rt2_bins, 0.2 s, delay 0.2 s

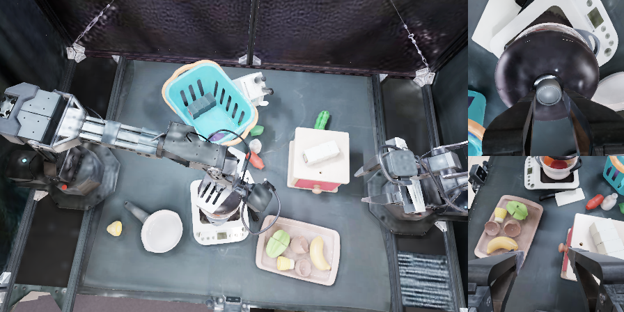R -37 -263 242, -11 64 -76, 99 16 0, 48. L -47 56 159, -3 -2 -100, -91 41 2, 26. Camera -234 21 923, 34 1 -94, 7 -100 2

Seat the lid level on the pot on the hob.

0 128 128 128 128 128 128 63 128 129 120 128 128 128 255
